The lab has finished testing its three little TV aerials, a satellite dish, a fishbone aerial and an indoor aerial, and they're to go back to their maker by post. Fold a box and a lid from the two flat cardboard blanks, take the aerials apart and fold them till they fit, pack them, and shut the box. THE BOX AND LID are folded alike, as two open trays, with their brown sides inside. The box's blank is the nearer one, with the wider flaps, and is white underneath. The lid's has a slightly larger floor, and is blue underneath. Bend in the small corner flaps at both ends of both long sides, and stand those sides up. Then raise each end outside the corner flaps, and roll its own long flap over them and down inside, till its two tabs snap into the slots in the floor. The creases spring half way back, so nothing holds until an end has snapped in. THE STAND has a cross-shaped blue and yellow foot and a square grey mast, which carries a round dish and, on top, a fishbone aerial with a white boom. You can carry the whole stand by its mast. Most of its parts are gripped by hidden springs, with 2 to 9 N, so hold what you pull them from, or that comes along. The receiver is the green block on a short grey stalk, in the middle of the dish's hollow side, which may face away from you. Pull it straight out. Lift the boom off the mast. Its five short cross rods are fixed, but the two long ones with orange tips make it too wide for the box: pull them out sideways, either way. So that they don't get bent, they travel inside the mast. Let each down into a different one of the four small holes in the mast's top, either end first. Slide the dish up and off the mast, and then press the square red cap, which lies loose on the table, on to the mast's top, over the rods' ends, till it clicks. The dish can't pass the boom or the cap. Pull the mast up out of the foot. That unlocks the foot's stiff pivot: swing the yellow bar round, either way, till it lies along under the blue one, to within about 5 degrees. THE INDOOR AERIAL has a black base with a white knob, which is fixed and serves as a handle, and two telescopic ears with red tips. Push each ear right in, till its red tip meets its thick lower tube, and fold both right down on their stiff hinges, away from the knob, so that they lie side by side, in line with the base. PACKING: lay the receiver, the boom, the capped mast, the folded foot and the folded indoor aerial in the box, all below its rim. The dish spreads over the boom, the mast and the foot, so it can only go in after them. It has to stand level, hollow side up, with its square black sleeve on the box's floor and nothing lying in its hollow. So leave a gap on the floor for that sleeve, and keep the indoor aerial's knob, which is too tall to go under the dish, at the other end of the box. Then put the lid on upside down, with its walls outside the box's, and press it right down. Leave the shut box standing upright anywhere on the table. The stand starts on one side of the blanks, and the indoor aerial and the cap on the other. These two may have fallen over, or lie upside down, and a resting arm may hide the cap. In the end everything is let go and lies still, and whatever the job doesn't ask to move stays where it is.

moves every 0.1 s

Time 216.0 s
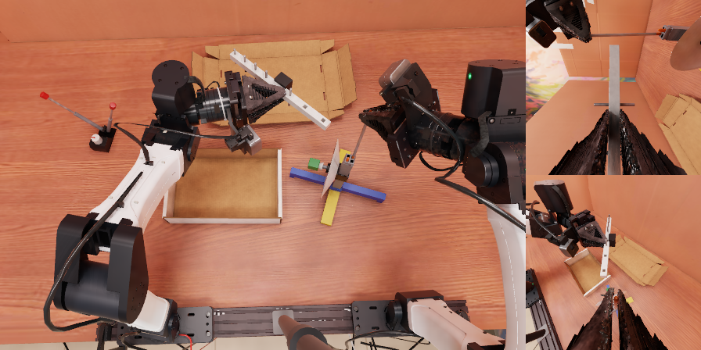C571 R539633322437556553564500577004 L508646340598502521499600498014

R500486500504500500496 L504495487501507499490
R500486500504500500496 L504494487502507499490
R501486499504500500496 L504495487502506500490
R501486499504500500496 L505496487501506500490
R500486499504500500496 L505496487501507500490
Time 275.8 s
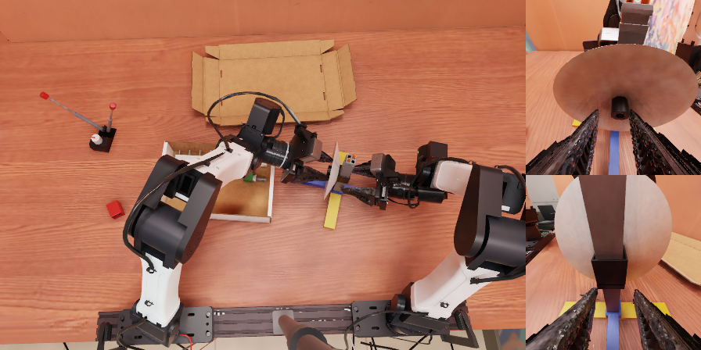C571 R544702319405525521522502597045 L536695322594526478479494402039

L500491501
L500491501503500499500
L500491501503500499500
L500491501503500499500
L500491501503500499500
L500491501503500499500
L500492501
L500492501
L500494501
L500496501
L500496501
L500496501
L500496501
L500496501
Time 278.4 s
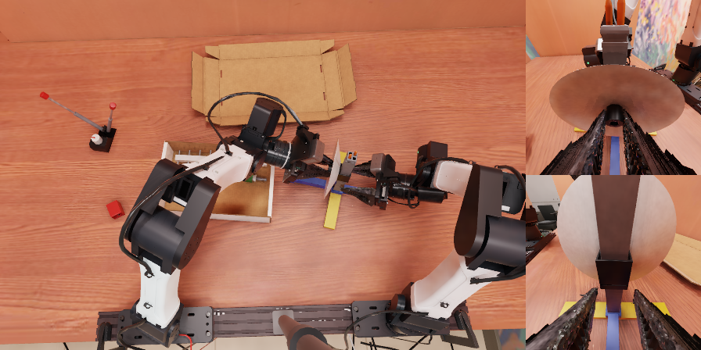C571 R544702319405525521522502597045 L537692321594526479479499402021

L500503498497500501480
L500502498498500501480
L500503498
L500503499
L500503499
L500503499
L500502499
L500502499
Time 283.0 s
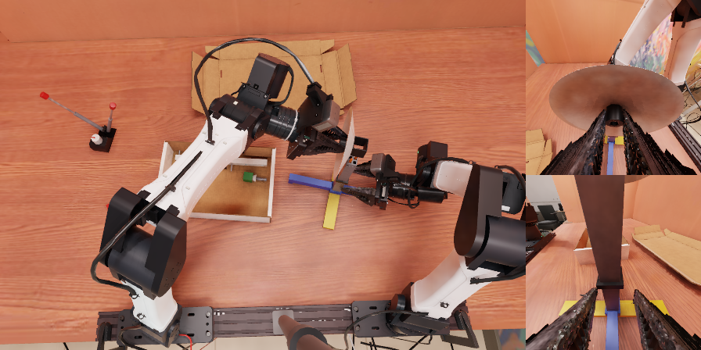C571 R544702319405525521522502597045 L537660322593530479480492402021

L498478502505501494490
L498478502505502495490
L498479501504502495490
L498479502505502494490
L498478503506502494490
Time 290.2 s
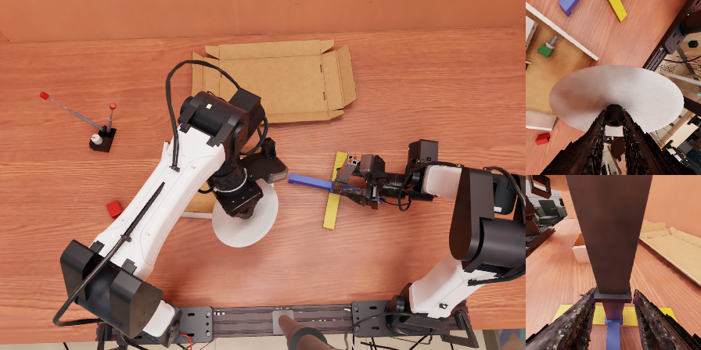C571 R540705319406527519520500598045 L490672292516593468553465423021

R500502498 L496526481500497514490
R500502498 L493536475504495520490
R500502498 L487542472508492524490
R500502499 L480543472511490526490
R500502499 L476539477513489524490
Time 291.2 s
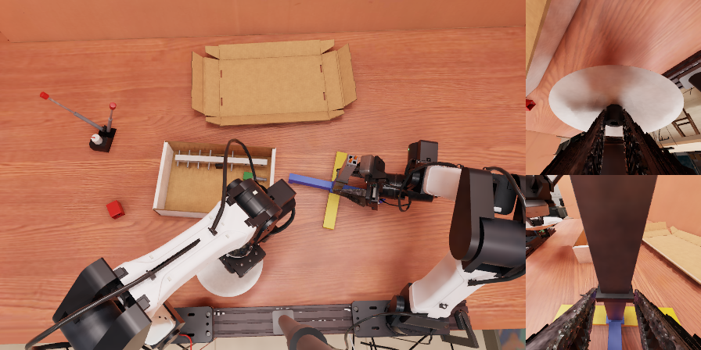C571 R540705318406527519520501598045 L481695272477595478568499427021

L501501507504499500490
L501501506503499500490
L502501505503500499490
L502501505503500499490
L502501505
L502501505
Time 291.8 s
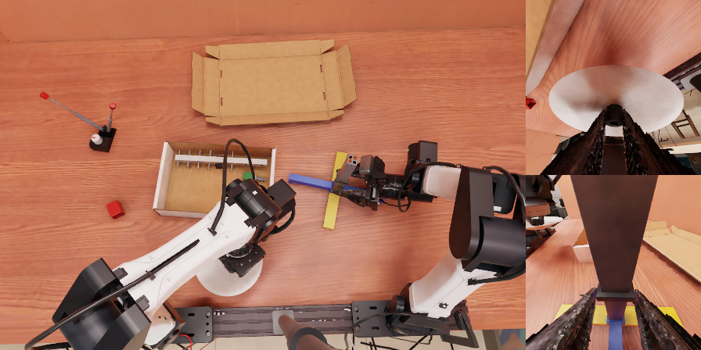C571 R540705318406527519520501598045 L481695273477595479569500427021

L502501505
L501501504
L500501503
hold
hold
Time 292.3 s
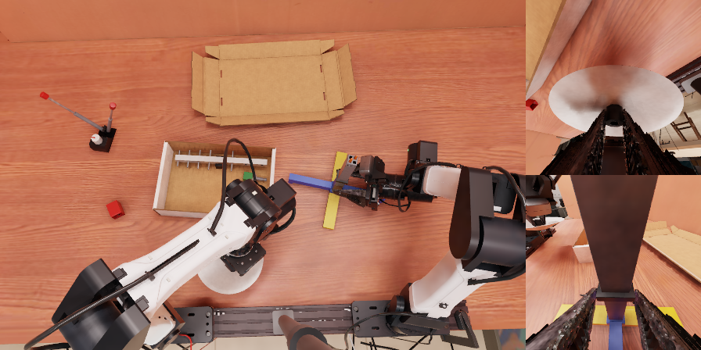C571 R540705318406527519520501598045 L481695274477595481569502427021

hold
R500500500500501500491 L500513500
R500500500500501500491 L500523498
R500499500500500500495 L498522496
R500498502500500500490 L498520496
R501497503501500500491 L499519497
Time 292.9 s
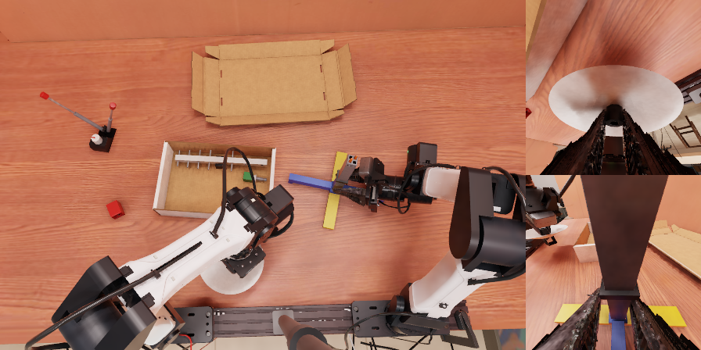C571 R540706318406527519520502598030 L482702273480596483569502427021

R501497503 L499517497498500503490
R501497503501500499490 L498515497498500503490
R501497504502500499490 L499514498498500502490
R501497504502500500495 L498514498498500502490
R501497504 L498510498498500502490
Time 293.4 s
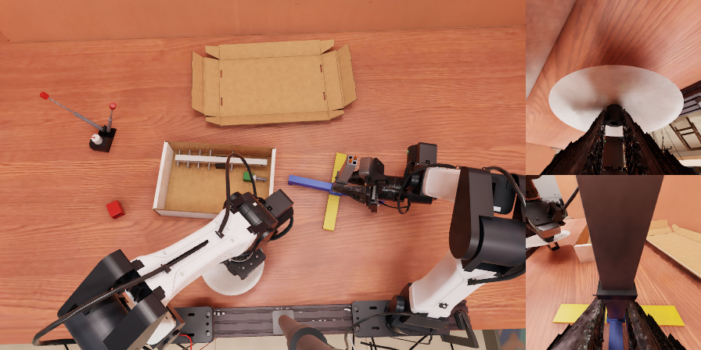C571 R540706317406528519520502598020 L482707273479596483569502427021

R501497504502500500489 L498509498498500503490
R501497504501500500489 L499510499498500502490
R501497504501500500490 L499512499498500502490
R501497504 L498512498498500502490
R501497504 L498509498498500502490
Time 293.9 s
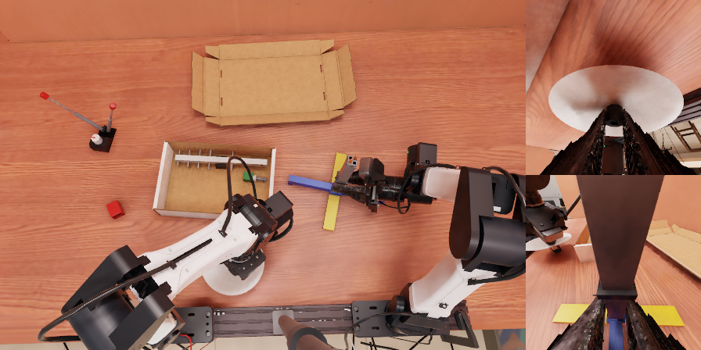C571 R540706317406528519520502598020 L482710273479596483569502427021

R501497504 L498506498498500502490
R501497504 L498504498498500502490
R501497504 L499504499498500502490
R500497504 L499503499
R500497504 L499503499
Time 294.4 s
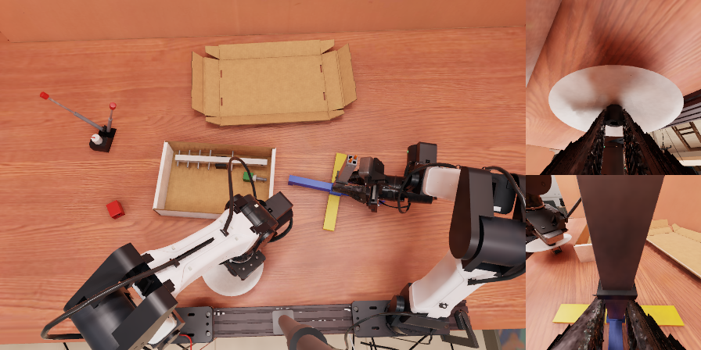C571 R540706317406528519520502598020 L481711273478596482569502427021

R500497503 L500502499
R500497503 L500502499
R500497503 L500502499
R500497503 L500502499
R500497503 L500502499
R500497503
R500497503
R500497502
R500498502
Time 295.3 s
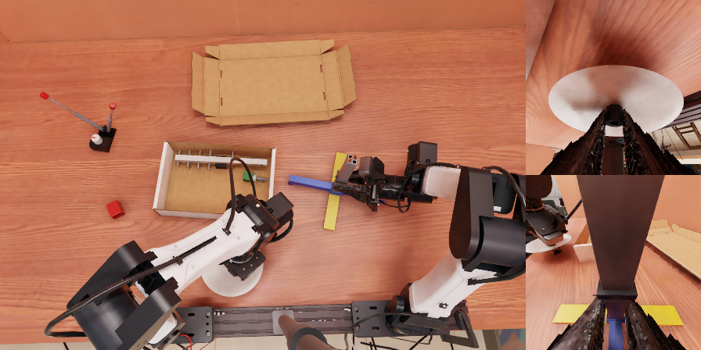C571 R540706318406528519520502598020 L481711272477596481569502427021

R500498501
R500498501
R500498501
R500498501
R500498501
R500498501
R500498501
R500498501
R500498501
R500498501
R500498501
R500498501
R500498501
hold
R500498500
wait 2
L500502501
L500505500
L500505500500500500506
L499504499
L498504499
L498504499
L498504499
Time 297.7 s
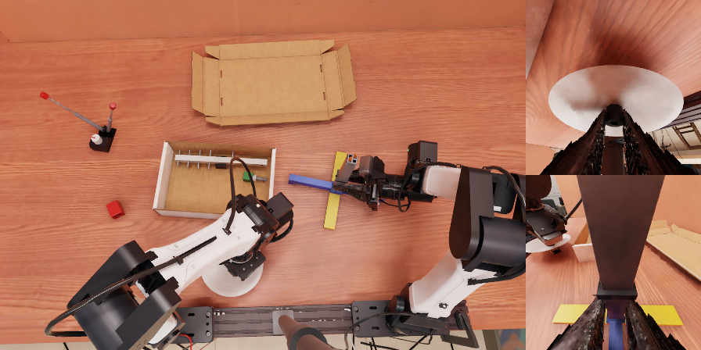C571 R540706318406528519520501598020 L481711272477596481569502427021

R499491500501501500490 L499504499499500501514
R499483499 L499504499499500501512
R499484504500512499490 L501480501500500500506
R498488509500522499490 L503454503
R496496505487531503490 L497443512502500498500
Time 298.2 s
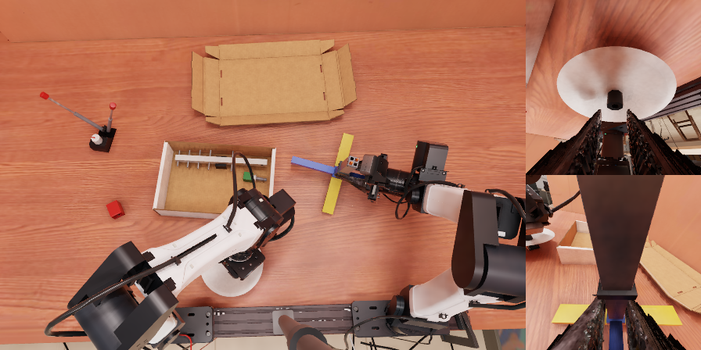C571 R540699323409524535529477593020 L480704272474594478568502427033

R496508502474536508490 L491444520504500495500
R500514508472540509490 L468463528503500496500
R505514516477543508490 L451479534503502497500
R509511520483545506490 L440488536502504499500
R513511520487546504490 L436489535502507500500
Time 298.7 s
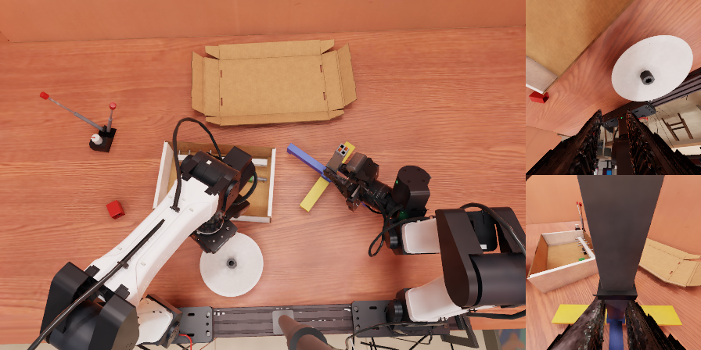C571 R535699325425525561562495578020 L466692284480595478574500433033

R518511517490548503490 L435491534501509500500
R523509515493549502490 L434492534502510500500
R527507512496550501490 L442497529502499500500
R531504509498551500490 L449503524502489500500
R534501506501552500490 L456509518502477500505
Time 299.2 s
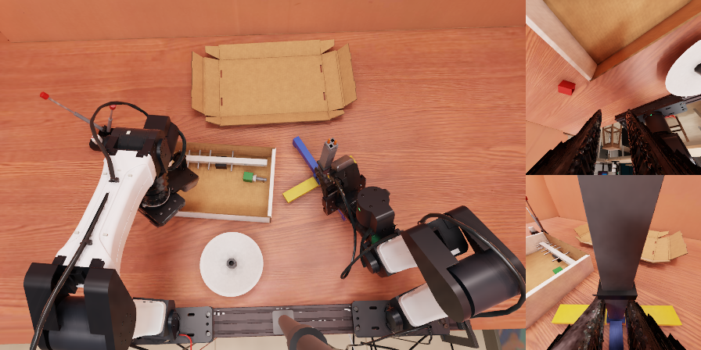C571 R532703326455532584588500547020 L442692295483596478580500441033

R537499503502553500490 L460511515503470500505
R540499500503554500490 L462512514503464500506
R539493500505554500490 L464514514503461499500
R541494500506552500490 L465515514503458498505
R544496496508548499490 L466515514504457498500
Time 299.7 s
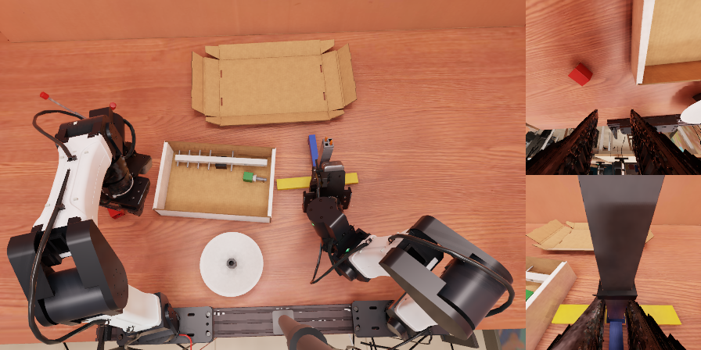C571 R532705326496536593600500505020 L425698300494596474599502485042

R543503495508538498490 L467515514504457498505
R538510494508527497490 L467515515504457498500
R532508494506519496490 L467515515503456498505
R528506492503514495490 L466516515503455498500
R525506492501511494490 L478510510502468498500
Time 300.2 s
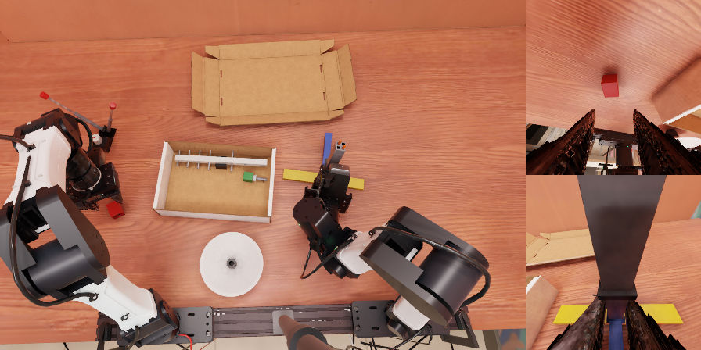C571 R537706327513531594599504485020 L411704304508597477592502539049

R524505492501510494490 L490505506502481498500
R523505492501510494490 L499500504502492499500
R523506491501510493490 L500499503502496499500
R523506491501510493490 L499499503502497499500
R523506492501510493490 L499499502502498499500
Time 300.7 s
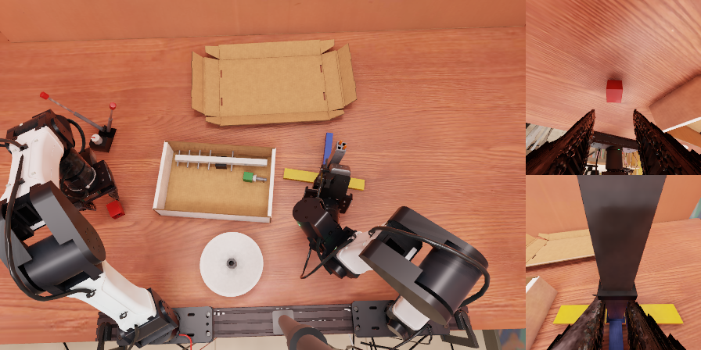C571 R537706327514530594599504484020 L409705305510597478588502548049

R523506492500509493490 L499499502
R523506492500509494490 L499499502
R523505492500509494490 L499499502
R522506491500509494490 L499499502
R521505491500509494490 L498499502
R521505491501509494490 L498499501
R522504492501509494490 L498499501
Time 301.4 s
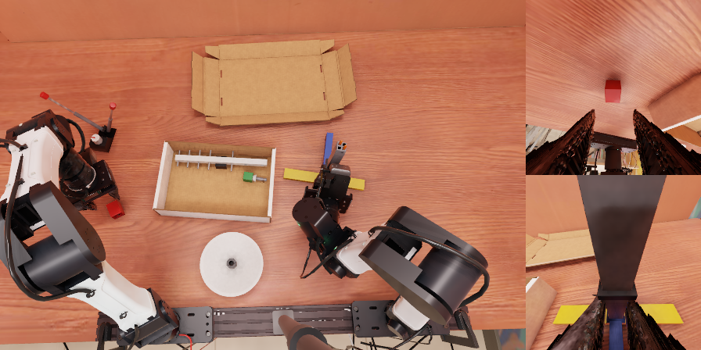C571 R537706327514530594599504484020 L410705305511597479587500549049

R523506492500509493490 L498499501
R523506492500509494490 L498499501
R522505491500509494490 L498499501
R522506491500509494490 L498500500
R522505492501509494490 L498500500
R522504492501509494490
R522506491500509493490
R522506491500509494490
R522505492500509494490
R522505492501509494490
R522504492501509494490
R522506491500509493490
R518504492500507495506 L500513500500502500500
R515503493501505496500 L499527500500505500500
R511501494501504497514 L503534494498505499500
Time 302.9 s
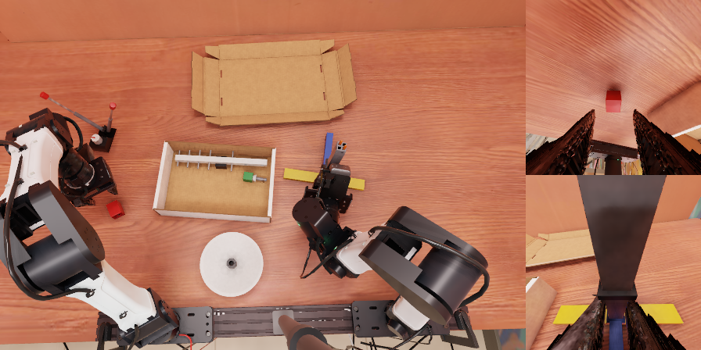C571 R537706327514530594599504484022 L408708309509598485588500548049

R508501495500502497510 L508537484494505497500
R505499496501501498520 L508533483494504497500
R503497497501501499513 L507529484494503498500
R504490485502502498507 L507521485494503498500
R505482473503503498500 L506514486494503498500
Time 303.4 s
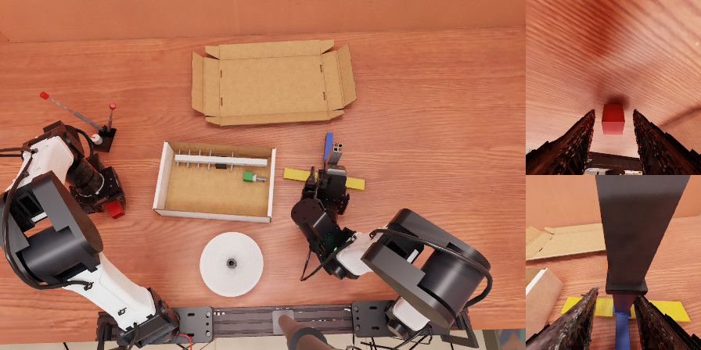C571 R534707325508534594600503491044 L409718307510598483588499547049

R507471465505505499500 L505509488496503499500
R514465464506508501500 L505508488496502499500
R523451468508510502500 L505507488495502499500
R529439472510511504500 L505506489496502499500
R529429476512511506500 L504507490496502499500
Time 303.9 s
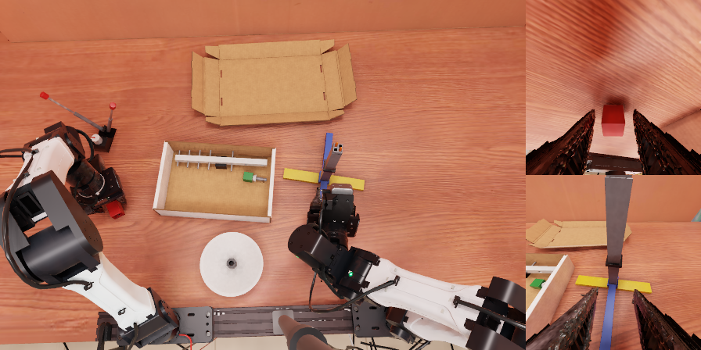C571 R537694309507540591600496494044 L409718307510598483589499546049

R525424480513511507500 L504507490496502499500
R521428485513502507500 L504506489496502499500
R519435489512493507500 L504506489496502499500
R519446491508481501500 L504506489496502499500
R516457492504472492500 L504507490496502499500
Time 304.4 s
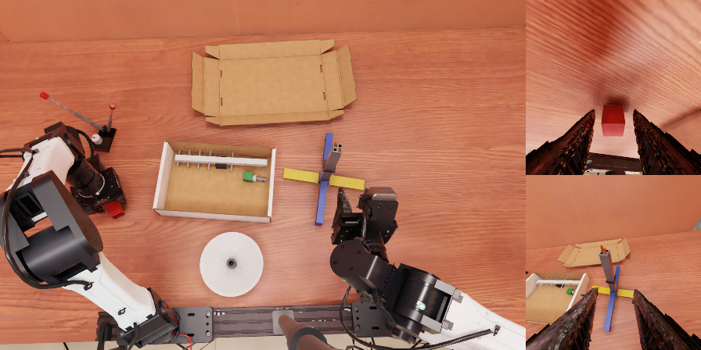C571 R543669303491532594599512505044 L409718306510598482589499546049

R512465493502466487500 L504507490496502499500
R504469491500460485500 L503505491497502499500
R494481491500467487500 L503505492497502499500
R483489490502474491500 L503505492497502499500
R482499492502483494500 L503505492497501500500
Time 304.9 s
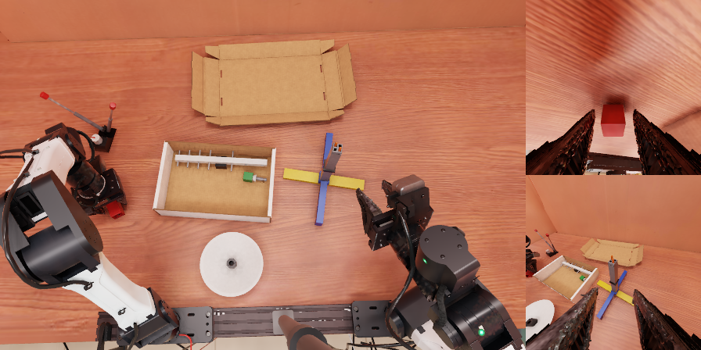C571 R546660300462535586592503539044 L409718306510598482589499546049

R494499497502494496500 L503505492497501500500
R503498501502501497500 L503505492497501500500
R507498503502504497500 L502504493497501500500
R509498504502505497500 L503504493497501499500
R509498504502505498500 L503504493497501499500
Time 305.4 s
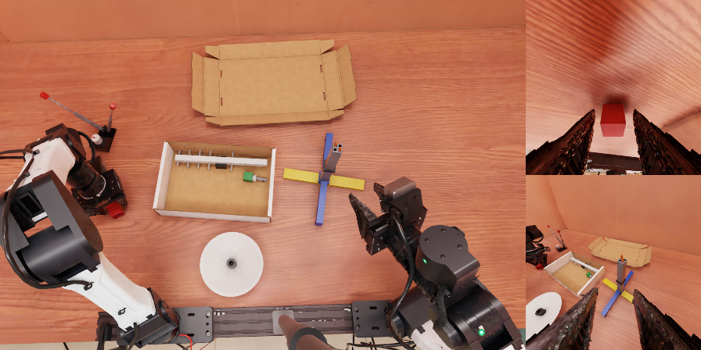C571 R543660299456535583589503546044 L409719306510598482589499546049

R509498504502506498500 L502504494
R510498504502506498500 L502504494
R511498505502507498500 L502504494
R511498505502507497500 L502504494
R511498505502507497500 L502504494
R511498505502507498500 L502504494
R511498505502507498500 L502504495
R511498505502507498500 L502504496
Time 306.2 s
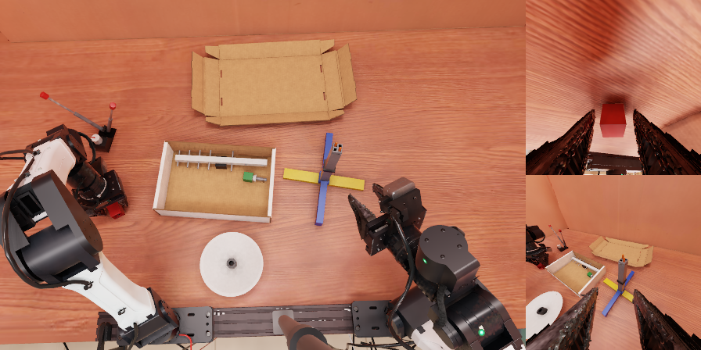C571 R543660299456535582589503546044 L410719305511598481589499545049

R511498505502507498500 L501502497
R511498505502507497500 L500502497
R511498505502507497500 L500501498
R511498505503507498500 L501501498
R511498505503507498500 L500501498
R511498505502507498500 L500501498
R511499505502507497500 L500501498
R511498505502507497500 L500501498
R511499505502507497500 L500501498
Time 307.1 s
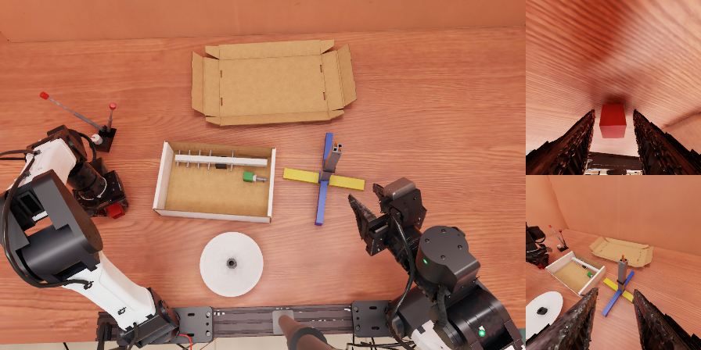C571 R543660299456535583589503546044 L410719305511597480589499545049

R511498505502507498500 L500501498499500501460
R511498505502507498500 L500501498499500501460
R510498505502507498500 L500501498499500501472
R511498505502507497500 L500501499499500500475
R511498505502507497500 L500501499500500500475
